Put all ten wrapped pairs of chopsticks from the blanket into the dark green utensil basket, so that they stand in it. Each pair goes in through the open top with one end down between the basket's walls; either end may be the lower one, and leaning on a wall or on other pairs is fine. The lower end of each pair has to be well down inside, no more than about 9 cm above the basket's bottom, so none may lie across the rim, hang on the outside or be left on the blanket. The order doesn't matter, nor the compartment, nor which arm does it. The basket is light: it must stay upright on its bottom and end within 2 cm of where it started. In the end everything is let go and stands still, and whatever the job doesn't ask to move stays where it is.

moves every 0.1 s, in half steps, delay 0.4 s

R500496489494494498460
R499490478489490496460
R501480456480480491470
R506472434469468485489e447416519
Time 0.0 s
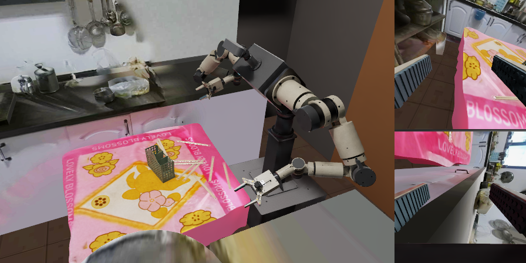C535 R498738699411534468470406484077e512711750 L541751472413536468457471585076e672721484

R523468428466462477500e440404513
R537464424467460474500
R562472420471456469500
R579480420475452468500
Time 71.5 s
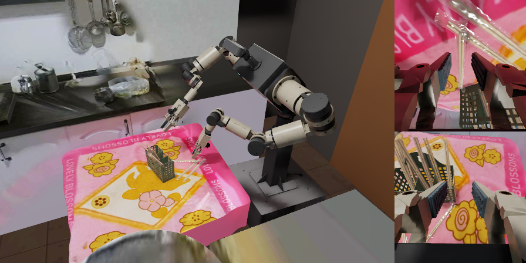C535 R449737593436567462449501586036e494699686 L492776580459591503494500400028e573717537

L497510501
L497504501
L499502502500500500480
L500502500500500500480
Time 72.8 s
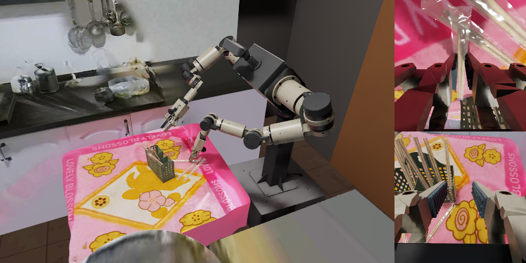C535 R449737593436567462449501586036e494699686 L488783580463593503492500400010e568711538

L471412475474566512500e458466449
L466414475469568515500e456456451
L463420472464566517500
L464424475462564516500
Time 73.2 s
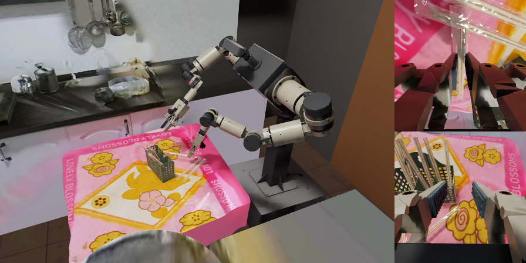C535 R449737593436567462449501586036e494699686 L486771577461592506464491407010e565710532

L462426476462564516500
L461428478460564518500
L461430478455564518500
L459434477454562516500e475442470
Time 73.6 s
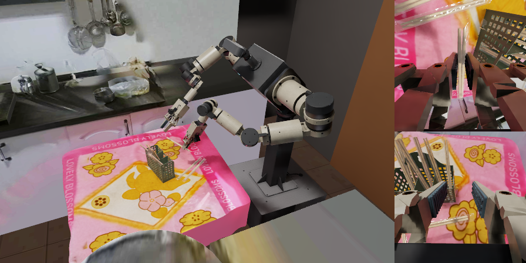C535 R449737593436567462449501586036e494699686 L480753572454589506425465443010e558702523

L457434477454560518500e476442471
L455436476451558519500
L457438478450556516500
R501498498509496499500 L455442478448554516500
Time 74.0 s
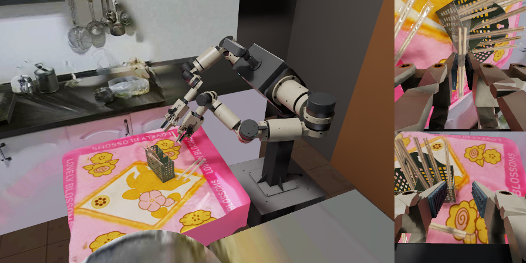C535 R449737593436567462449501586036e494699686 L471737568445584503416445501010e552692518

R504498495515490499500 L452444479445552517500
R515500488527474503500 L450446480443550516500
R526504486540458506500 L447450481443548516500e498486506
R536506483546446508500 L448460486450540516500e500502511
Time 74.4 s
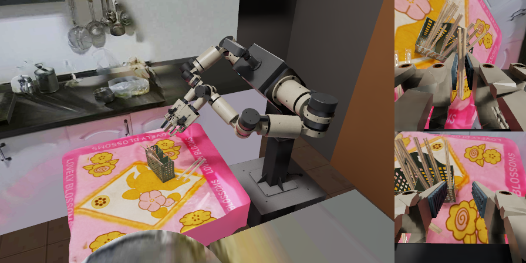C535 R449737593436567462449501586036e494699686 L463725563436577500434445551010e549682513

R544510484549438511500 L452474492457534513500
R546514484547436512500 L461486495473522510500
R546516482545434511500 L473496497487510506500
R548516485542430513500 L488500498493506502500e504522512
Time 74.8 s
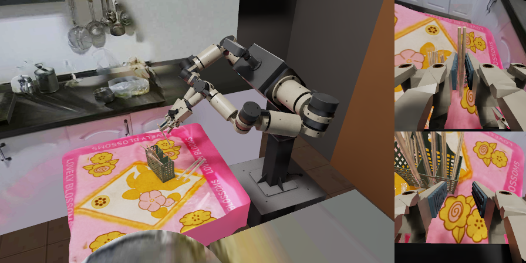C535 R454738591444575466429478567036e492692681 L450712558425566495473476593010e547675513

R548516485540430514500 Le505528510
R547518487538430513500 L501506503
R550520486536428513500
R547522487533428514500
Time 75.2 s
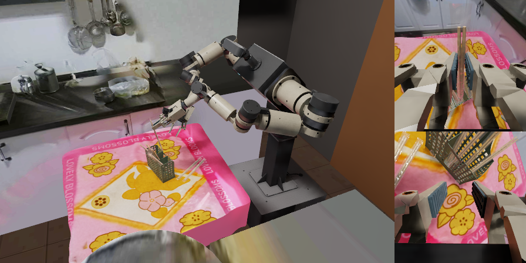C535 R465742587454583468411455511036e492684675 L442709557420559495488492599010e547675514

R549522488531426513500e506476483
R549522488529426514500e506476483 Le504514506
R546522489528426516500 Le504514508
R548526489527424514500
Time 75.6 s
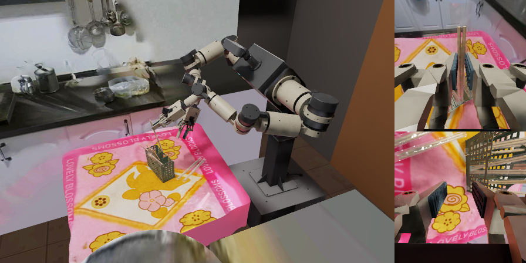C535 R476747584463588470428453449036e494680671 L442709557420560495489492599010e548678515

R548526489524424515500
R546528489522424516500
R546530489522422516500
R545532493519424517500
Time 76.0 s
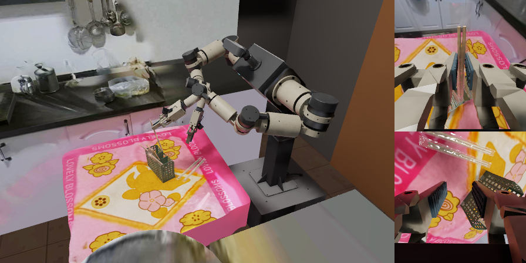C535 R487752582470591471477464409036e496677667 L442709557420560496489493599010e548679516

R545536493517424519500
R538538494513430517500
R530538498510440519500
R516532502505460515500
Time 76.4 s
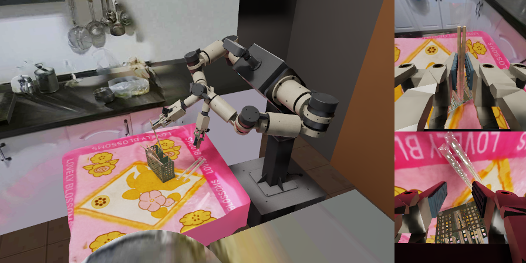C535 R497758579476593471532480407036e498677663 L442709557420560496489492599010e548679516

R508526503501478509500
R501514503501490504500
hold
hold
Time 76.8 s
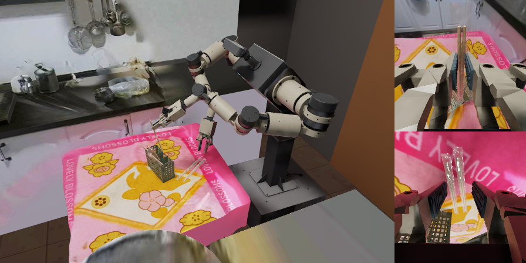C535 R505767578478592468579498439036e500680662 L442709557420560496489492599010e548680516

hold
R499512497500500500486 L502512501
R496526494500500500486 L503526503
R494538492500500500491 L505556504
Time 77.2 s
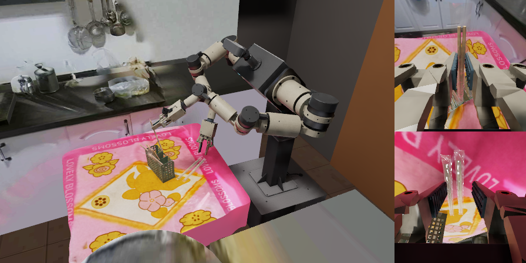C535 R506769578478592467583500445036e500681663 L442709557420560496489492599010e548680516

R494546487 L507582505
R494544487 L507590505
R495538490 L509588505
R496526492e513528500 L509572503
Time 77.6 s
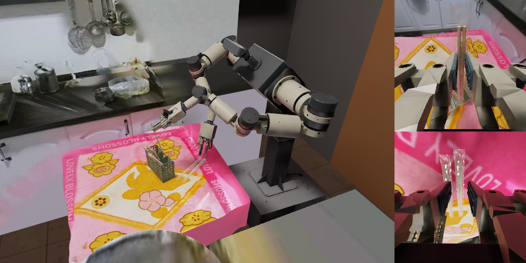C535 R505773577478592467583500444023e501683662 L442714558420560496489493599010e549683516

R498518495e509524503 L506558502e521546514
R499512497 L504538501e518538515
R500506500 L506526506
R500502500500498500486 L501510503
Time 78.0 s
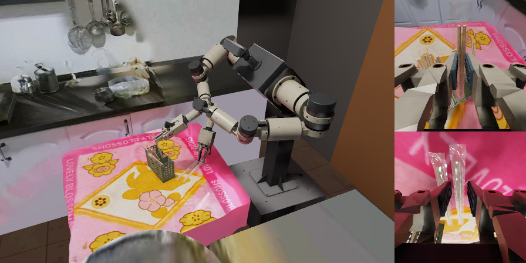C535 R503782575478592467583500445023e505688660 L444732559420560495489493599010e552693517

R501500498500498500486
R498500499500500500492
Re501510504
Re501510504
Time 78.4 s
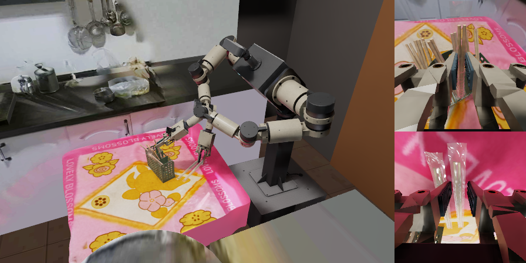C535 R503784574478592467583500445020e506691660 L444739559420560496489493599010e555699519

hold
hold
hold
R509500505 L500502500500500500513
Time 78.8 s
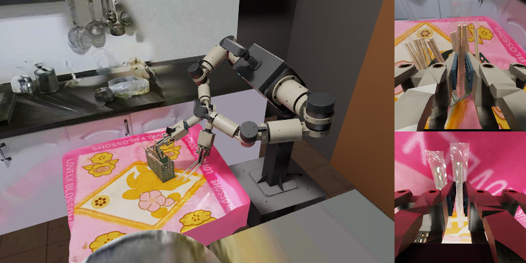C535 R503784574478592467584500445010e506692661 L445740559420560496489493599010e555699519

R519500513 L500504500500500500513
R538498526 L509494499500500500509
R554498538 L515484499
R566500547500502500500 L537468490502498494500
R577498553500506500500 L562454481502496488500e497496471
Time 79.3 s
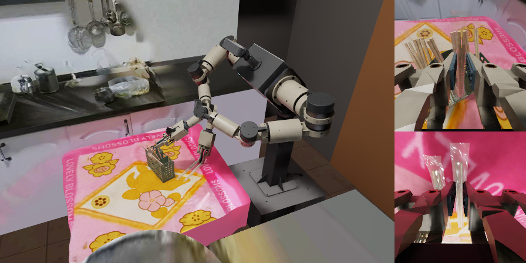C535 R505784575478592467583500445010e506693661 L444740559420560496489492599016e555699518

R578498555500508500500 L574472452502492475515e496488465
R578498555500506500500e516534508 L585494428504488463515
R571498546497504501500e519538507 L568512422504490472510
R562500541498504499500 L551528427502494482500
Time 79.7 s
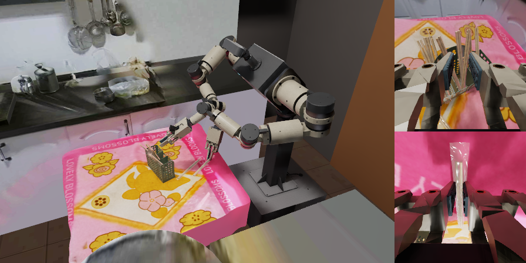C535 R518784584478592468582500443010e505695664 L452735558422563495487492599021e555699515

R541500527 L534526444500496489500
R523500512 L518514466e508506465
R509500505498502499507e509524510 L509506486e504500478
R501498498498502499507e511526512 L501502496
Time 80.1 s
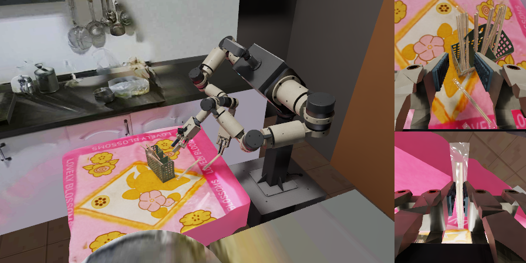C535 R534784597476592469580500440010e507700665 L468735543439579491478494597035e555698506

R499506497500502500505
R499514497
R499508496
hold
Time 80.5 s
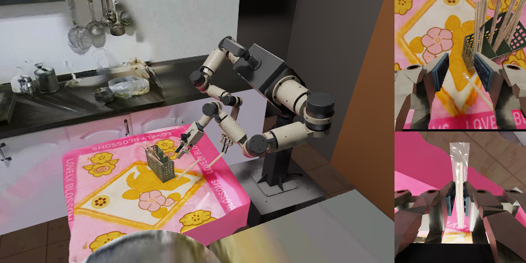C535 R539784600476592469579500439013e509704666 L472738537441580491477495597035e556700499

R497498497497500501493
R497498497497500501493
hold
hold
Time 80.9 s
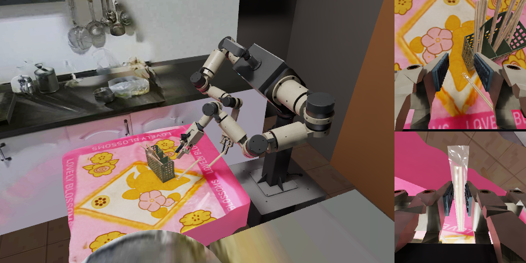C535 R539786600476592469579500439015e510705667 L472738537441580491477495597035e556700499

hold
hold
hold
hold
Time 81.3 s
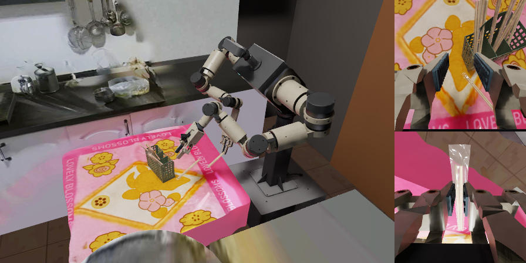C535 R539786600476592468579500439010e510706667 L472738537441580491477495597035e556700499

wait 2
R499486497499504497500
R495472496495510496500
R479448488486528491500
R464428481480542484500
R447418475475554481500
R435414473472564477500e481498523
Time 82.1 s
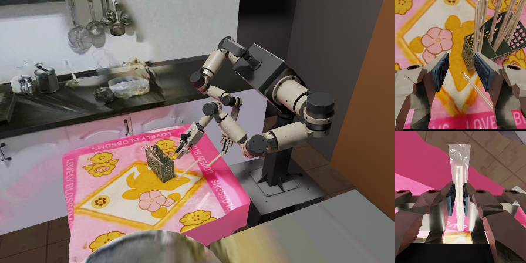C535 R539784599476592468578498437010e510705667 L472738537441580491477495597035e556700499

R429418473470566477500e484502522
R425424472471566475500
R423428471469566474500
R421430470469566474500
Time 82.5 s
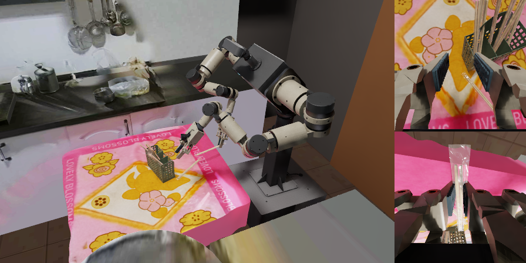C535 R529768595475589462548478415010e505703670 L472738537441580491477495597035e556700499

R421432472469564472500
R419434471468564472500
R416438473466564471500
R416438473464562468500e495492496
